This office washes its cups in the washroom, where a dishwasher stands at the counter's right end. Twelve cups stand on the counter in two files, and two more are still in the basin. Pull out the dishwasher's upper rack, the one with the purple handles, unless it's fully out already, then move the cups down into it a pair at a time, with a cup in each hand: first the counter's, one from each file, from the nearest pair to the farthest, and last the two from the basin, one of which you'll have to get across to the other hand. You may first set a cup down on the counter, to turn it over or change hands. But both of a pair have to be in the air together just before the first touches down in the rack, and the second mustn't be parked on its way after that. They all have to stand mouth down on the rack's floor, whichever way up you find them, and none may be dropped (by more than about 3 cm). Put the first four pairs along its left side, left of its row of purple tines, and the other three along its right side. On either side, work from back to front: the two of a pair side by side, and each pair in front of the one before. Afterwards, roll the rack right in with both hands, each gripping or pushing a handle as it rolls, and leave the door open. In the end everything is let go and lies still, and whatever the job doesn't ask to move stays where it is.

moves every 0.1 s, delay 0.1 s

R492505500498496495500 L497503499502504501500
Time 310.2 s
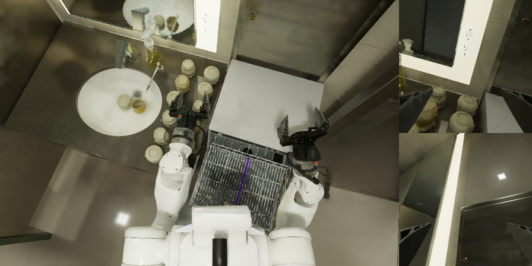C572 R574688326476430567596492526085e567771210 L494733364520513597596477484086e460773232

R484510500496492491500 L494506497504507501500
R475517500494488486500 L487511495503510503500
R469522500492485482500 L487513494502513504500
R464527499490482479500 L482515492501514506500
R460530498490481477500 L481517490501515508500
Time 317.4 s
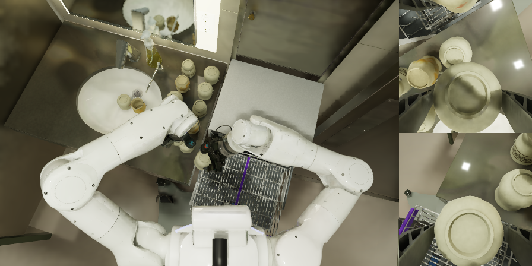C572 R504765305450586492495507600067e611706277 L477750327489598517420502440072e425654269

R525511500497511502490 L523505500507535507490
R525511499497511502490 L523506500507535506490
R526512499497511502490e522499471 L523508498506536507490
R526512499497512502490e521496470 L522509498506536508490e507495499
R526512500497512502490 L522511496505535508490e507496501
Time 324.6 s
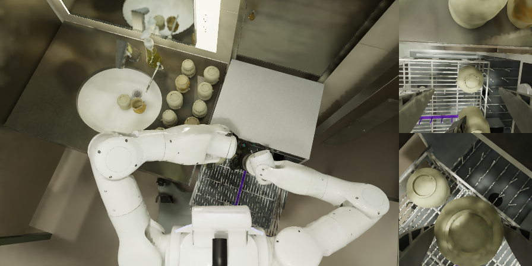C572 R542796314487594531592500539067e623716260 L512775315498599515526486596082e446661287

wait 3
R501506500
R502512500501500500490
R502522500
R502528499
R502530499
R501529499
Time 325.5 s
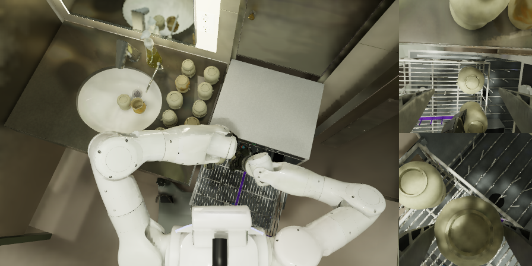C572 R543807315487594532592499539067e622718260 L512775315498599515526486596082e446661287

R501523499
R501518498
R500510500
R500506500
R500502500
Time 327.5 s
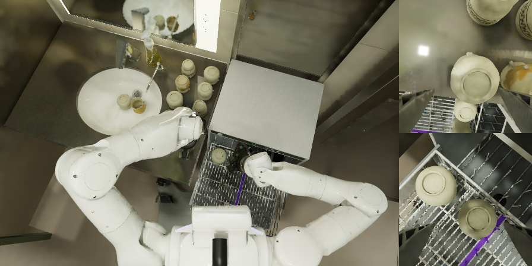C572 R537794313485594531591500542077e621715263 L485770323499600508511492599082e435652274

R444463512503490503500 L463495515498493499500
R441464514504490502500 L464496515498494499500
R438466514504490502500 L466497513497495499500
R438469514503490502500 L468497512497495499500
R443473514503491501500 L471497511498495499500e498500499
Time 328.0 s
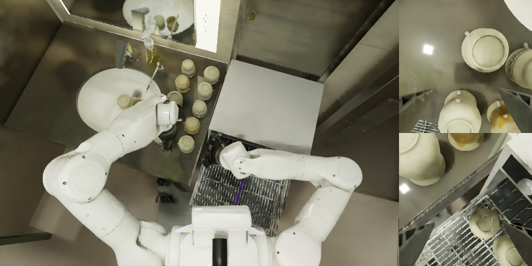C572 R505776318475592531580502560077e602712284 L466768331500600502501498600082e429653271

R447475513503492501500 L473498510498496499500e499500500
R457480511503494501500e465474519 L478498508498497500500
R465484510502496501500e472473513 L482498507498497500500
R483491508 L491500503
R494496505 L496500502
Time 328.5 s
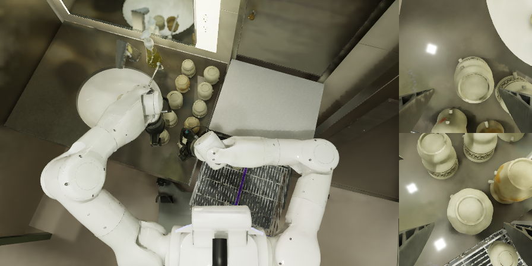C572 R485767322471591531573500568077e586704294 L457767334501600499495501600082e428654271

R500500502
hold
hold
R498505504500500500509 L501505503
R497511507500500500509 L502509507
R496521507500500500506 L503515507501501500500
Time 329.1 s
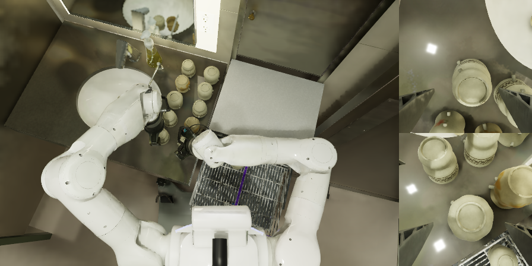C572 R485769324471590531573500568085e585704294 L457769335501600499495501600082e428655273

R496526506e496509501 L503518505
R497524503e496506501 L502517501
R498517504 L501513500
R498510502 L501507500
R499506501 L501504500
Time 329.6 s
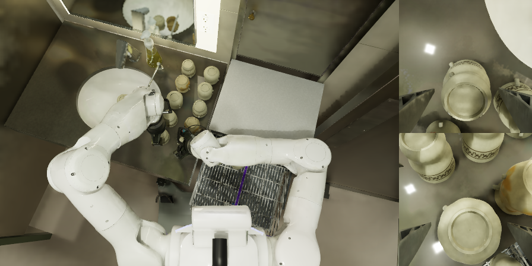C572 R483778326471591531573500568085e583708295 L457776337501600500496500600082e429658276

R499503501
hold
hold
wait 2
R500501500500500500492 L501501500500500500492
R500501500500500500492 L501501500500500500492
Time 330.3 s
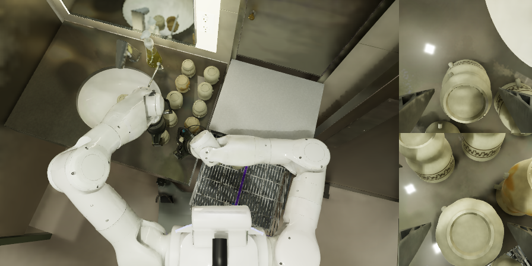C572 R483779327471590531573500568083e583709295 L458776337501600500496500600079e429658276

R500501500500500500484 L500501500500500500484
R500501500500500500484 L500500500500500500484
R500499500500500500484 L500499500500500500484
R500497499500500500484 L500497500500500500484
R500491499500500500492 L500491500500500500484
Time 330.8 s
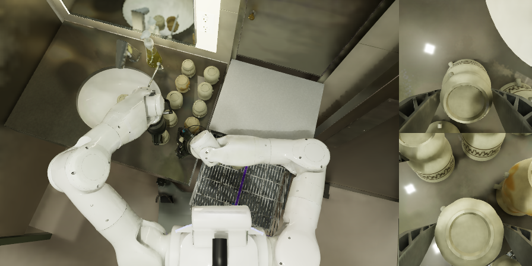C572 R483779326471591531573500568068e583708295 L458776337501600500496500600055e429658276

R500485500500500500492 L500486500500500500484
R500475501501500500492 L500477501500500500492
R501468501 L499470501500500500492
R508474498501493501490e516481496 L509470498501498500492
R516483495502487502490e529488490 L519475493501497500490
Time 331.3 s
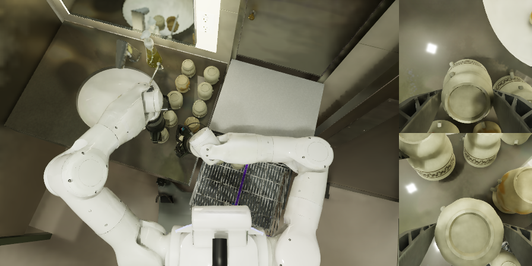C572 R484769325469591529571501571068e587704293 L459765336501600500494501600055e430654272

R526497490502483501490 L533483484500497500490
R530504484502479501490 L539487480500496500490
R535512479501477500490 L545494476500495500490
R538517476501476500490e544484471 L548498475500495500490
R544522474502474498490e541481468 L551506472500495500490e524489502
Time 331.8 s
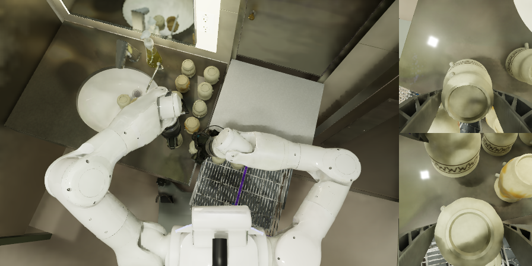C572 R498771318459589519541499591068e604703283 L478760325501600499485501599055e435649270

R549525472502471497490e539481466 L553511471500494500490e531489504
R554530469501467497490e534481465 L548518471499494500490
R557533467500464497490e529482467 L547524472499494500490
R559536467499463496490e522488473 L543534472499494501490e545498512
R557535471498464496490e515495481 L540539474499494501490e555499511
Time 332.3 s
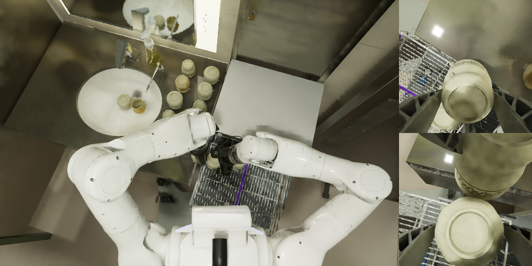C572 R519784304456590498489497599068e617696271 L504770310503600499473502596055e450648275

R544528481498471497490 L527545481500493502490
R533522486499475499490 L523548484500494501490
R525517489499480499490 L517545485500495501490
R520514491499484499490 L512539488501496501490
R510508496499491500490 L505521495
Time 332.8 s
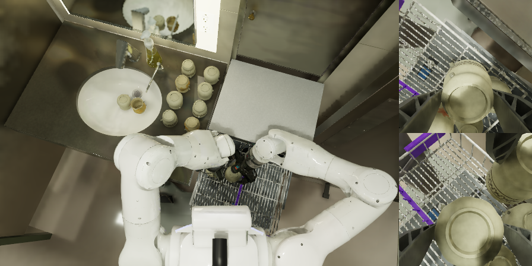C572 R535795295464591478448500585068e619696268 L515793302501600500463500593055e469653281

R503503499 L501506499
L500500503
L501500502
L501499502
L501499502
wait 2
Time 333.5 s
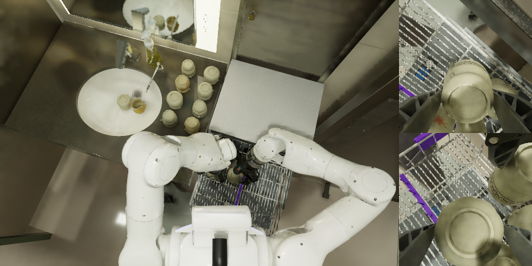C572 R536796295464590477446500584068e619696269 L515794302501600500462500593055e472656283

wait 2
R501506501 L501506502
R502512501 L503512504
R504522502 L503522505499499500490
R504528502501501500490 L503528506
R503530500 L501530503
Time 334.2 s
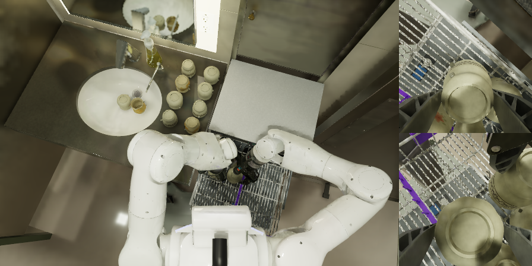C572 R537803296464590478446499584068e618698270 L517802304501600499462501592055e474660286

R501529499 L500529501
R501523499 L499523500
R501518500 L499518500
R501511500 L499511500e495513508
R501506500 L499506500e493510507
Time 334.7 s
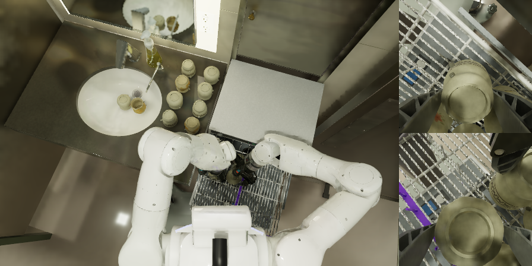C572 R537814295464590478446500584068e616702273 L517812304500600500462501592055e477668290

R501503500 L501502499
hold
hold
hold
hold
R500501500500500500514 L499501500500500501514
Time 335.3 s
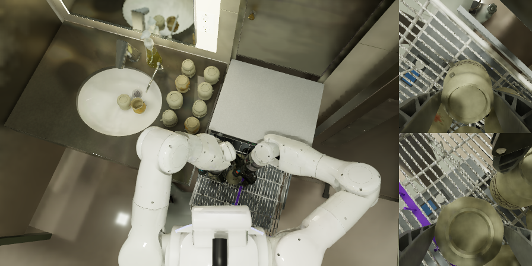C572 R537814295464590478446499584068e616703273 L517812304501600500462501592055e476670292

R500501500500500500511 L499502500500500501511
R500498500500500500507 L500499500500500500507
R501496501 L500495500
R502487502 L500486500
R503479503 L500479499
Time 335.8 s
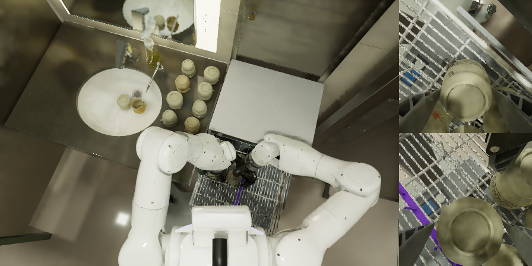C572 R538813295464590477446500584078e616701272 L517810304500600500461501592065e474667291

R504469505 L500470500e488481491
R505464505 L500464499e486477488
R496458513 L492459506
R488456521 L483457512
R477454531502502500500e489491512 L471456522500500501500
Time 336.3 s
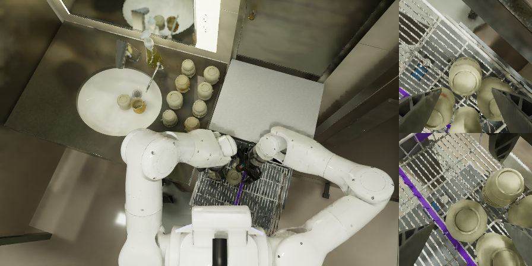C572 R537795299464590477446500584078e617696271 L514792307500600499462501592065e466657285

R472455537502503500500e484493517 L464457525e475476478
R464457540501503502500 L457459534502499501500e477478477
R461459544501504501500 L451460539502498502500
R458462548502505500500 L448465544502498501500
R456466549502505500500 L449469547
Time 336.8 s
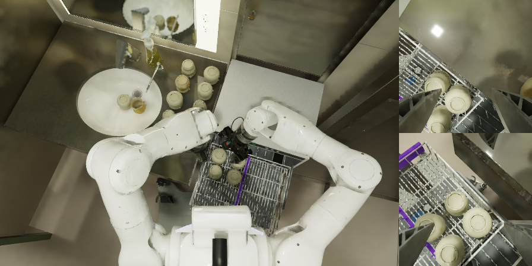C572 R519774320462590481451498587078e604691282 L493772323498600500462499593065e454649277

R457473548501506500500 L450477549e498498497
R457478548500506500500 L453482551e507502504
R459487543500505500500 L455490551
R460495539499505499500 L460497548501499500500
R467502530498504499500 L469504538499500499500
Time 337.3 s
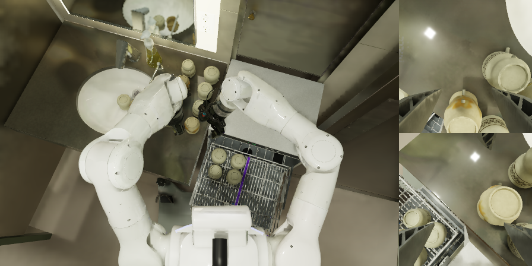C572 R500765340462591483458499591078e582689294 L473765345499600500462499592065e450651279

R471505524499503499500 L474506532
R486504514 L486505518
R496502505 L495501507
R502500502
hold
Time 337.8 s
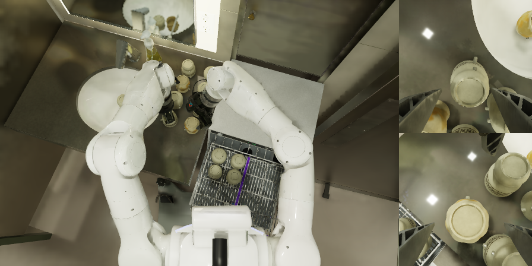C572 R491766348462591484461500592078e566692298 L465767356500600500461500592065e450659286

hold
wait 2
R501506499499501501508 L501504503500501499522
R501512498499501501508 L503509506500501499521
R498520496499501501505 L502516505500500499513
R495525495 L502519503
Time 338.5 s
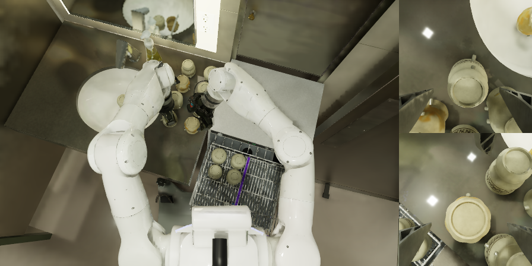C572 R491771347461590483462500592085e567694298 L466770357501600500462500593085e450661287

R496523496 L501516501
R496517497 L501512500
R496509498 L501507501
R498505500 L500505500
R499502501 L500502501
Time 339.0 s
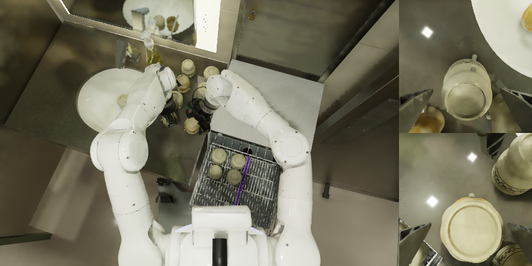C572 R490778346461590483462501592085e566698298 L466776357501600500462501593085e450663289

hold
hold
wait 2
R499500500501500500492 L500501500500500500492
R499501499500500500492 L500501500500500500492
R500500499500500500484 L500501500500500500484
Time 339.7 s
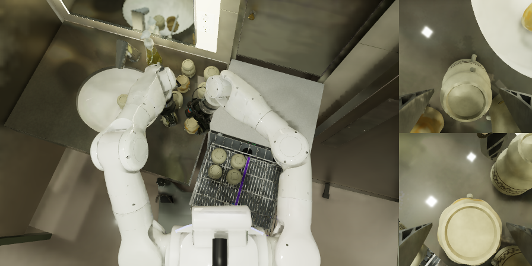C572 R489779346461590483462500592078e566698298 L466776358501600500462501593078e450664289

R501500500500500500484 L500500500500500500484
R500499500500500500484 L500499500500500500484
R501497500500500500484 L500498500500500500484
R501491500500500500484 L500491500500500500484
R501485501500500500492 L500486500500500500484
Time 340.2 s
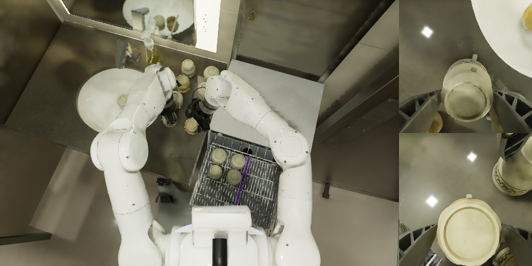C572 R490778346461591483462501592064e567697298 L466775357501600499462501593054e450663288

R500475501500500500492 L499476501500500500484
R500468502500500500492 L499470501500500500492
R504473491500499502490 L507470492501500501492
R508483480500498503490 L515475480501500501492
R515496464498496502490e537488493 L526483464
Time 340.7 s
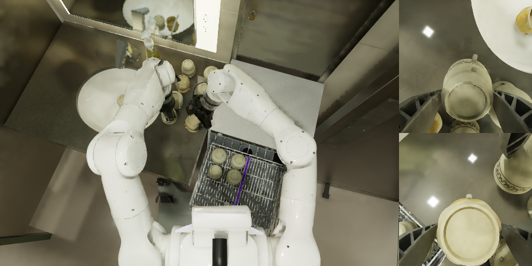C572 R492767343460590482461501592064e573692296 L469762354501600500462500593054e450656283

R517502456498494502490e540490490 L531488456
R526511451499494502490 L537495447
R530515447499494502490 L539500442
R535521443499493501490 L540507437499502500490
R537523442500493501490 L540512436e517480475
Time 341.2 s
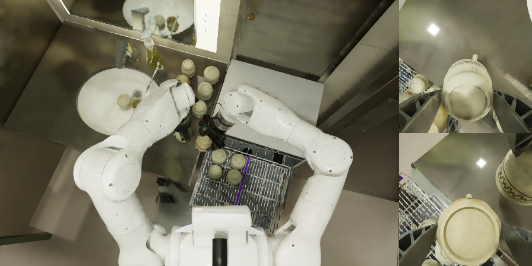C572 R505773319459588477453501588064e595691288 L487760329502600501462500592054e452644271

R538526443500493500490 L538519436498502500490e525483479
R537527443500493500490 L535524438
R533527445501494499490e537516471 L531534442
R531528447501494499490e533518470 L528540444
R525525451501494499490 L520546451
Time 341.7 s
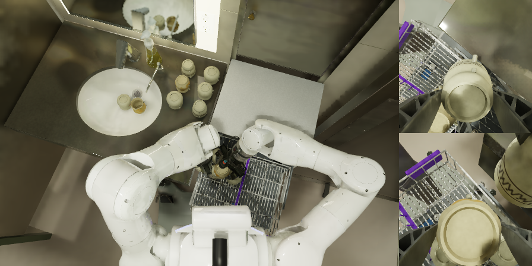C572 R523787293463590475444500583064e614695275 L505774300503600500463501593054e464640265

R522523456501495499490 L515550456
R516518465501496499490 L509545466499500502490
R512515471500497499490 L506539472
R505507484 L503522486
R501502494 L499507492e500505506
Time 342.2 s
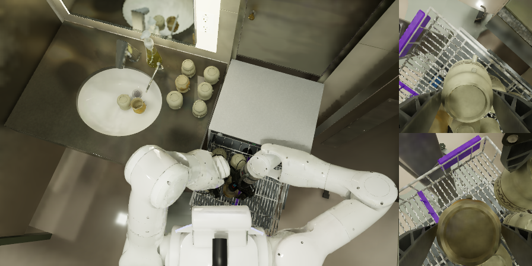C572 R531796277467591474439500579064e621699266 L510794285501600499463501593054e477646271

Le496501503
L499500498
L499501499
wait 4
R500505500 L500506502500499501490
R501511500 L502512504
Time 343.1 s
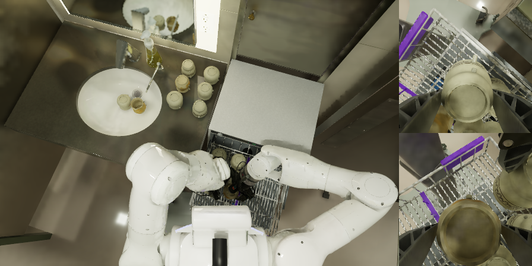C572 R531796277466591474439500579064e621700266 L510795285501600499463501593054e477649274

R501521498 L504521506500499501490
R501527498 L504528507e503527527
R501529497 L503530504e497530529
R501528498 L502528501
R501522498 L501522500
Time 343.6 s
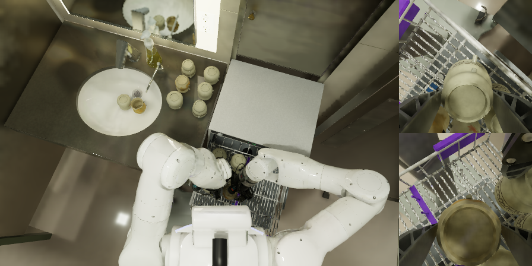C572 R531808277466591475439499579064e619703268 L511807287500600499462501592054e479658283

R501517499 L500517501
R500510499 L501510501e490515513
R500506499e500506499 L501505501e485512513
R500502499e501505498 L502502500
L503501500
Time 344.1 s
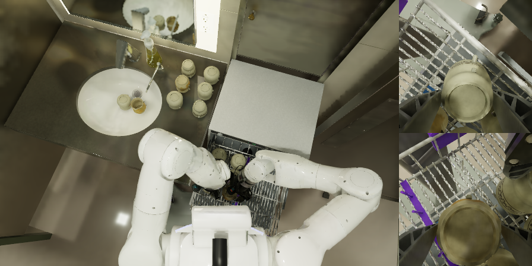C572 R531813277466591474439500579064e618706270 L510812287499600499462500592054e478664288

L503501500
L503501500
L502501499
L502501499
L503501500
L503501500
L502501499
L502501499
L503501499
L503501500
L502501500
R500501500500500500514 L501501500500499500514
R500501500500500500511 L499501500500499500511
R500498500500500500507 L499498500501500500507
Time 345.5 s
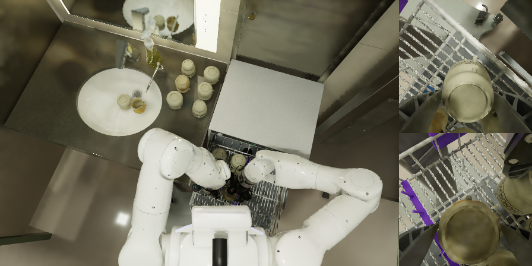C572 R531813277467591474439500579074e619706269 L510812287499600499461500592064e477664288

R501496501 L499495501
R502487502 L501487500e486493499
R503480503 L501479500e483488496
R504470505 L502470500
R505464506 L501464500
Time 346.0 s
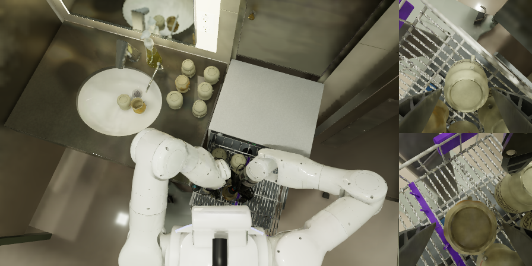C572 R533806277467590473439501579074e620704267 L510804287498600500461499592064e471660286

R499462514501504502500 L498463510501504499500
R493462522502508504500 L494463519501509498500
R488463531502513506500e507498488 L488465532502513498500
R484464537501517507500e505500491 L484468540503515498500
R480467544501520508500 L480471550504516499500
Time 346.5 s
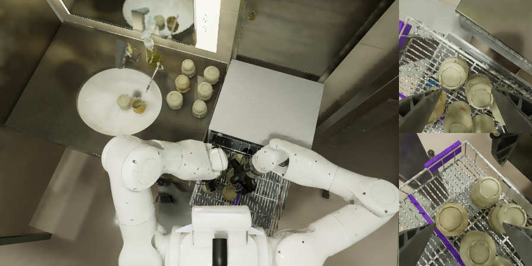C572 R529787289456588481454496589074e624700262 L506787298501600502480498598064e459650279

R477468549501521508500 L478472554504518500500
R476470555501523508500 L475475560504520501500
R474472558501524509500 L473477563503521501500
R474477559500525509500 L470480566503521502500
R474480560500525508500e489514517 L468481567503522503500
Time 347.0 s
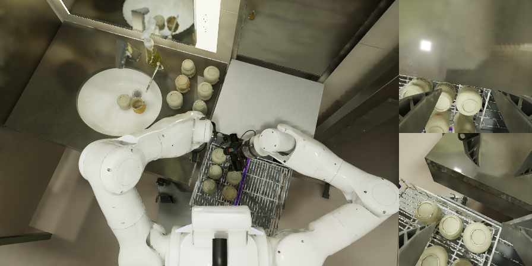C572 R516772316440580505495490599074e621701265 L494775327501600507519493598064e451651278

R475486561499525507500e485518520 L467485565502522505500
R474490561498525508500 L467486565501522506500
R476495559498524506500 L469488562501521506500
R478497558498523506500 L470489560502520506500
R481500552497520505500 L473491553502518506500
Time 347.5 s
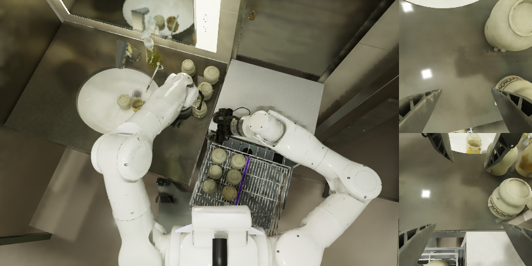C572 R505766347438572531539494592074e613708276 L479769358495599509557495582064e455658286

R484502547497519504500 L476492548501516507500
R487502538498516503500 L481494538501513506500
R490503530498512503500 L485495531501510504500
R495503516498507501500 L491497516501505502500
R499502506 L497499506
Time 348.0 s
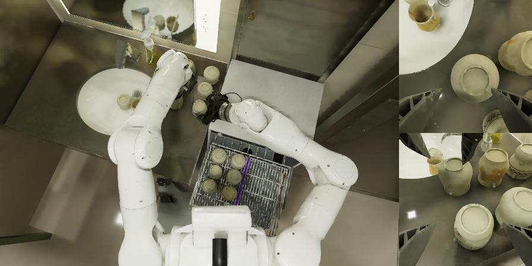C572 R499767365444571543560500580074e603714283 L470766374488599512573500568064e459668292

hold
hold
hold
hold
R498505502500500500512 L501505503500500500522
R497510505500500500512 L502510505500500500522
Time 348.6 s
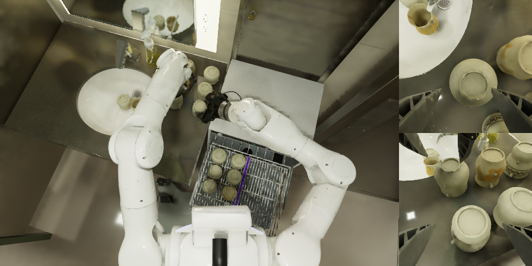C572 R499767365444571543561500580079e602715284 L471767375488598513573500568072e459670293

R494517506500499500507 L501519505499500500513
R493521508 L500523505
R494519506 L499521503
R496515504 L499516502
R497509502e496496503 L499509502
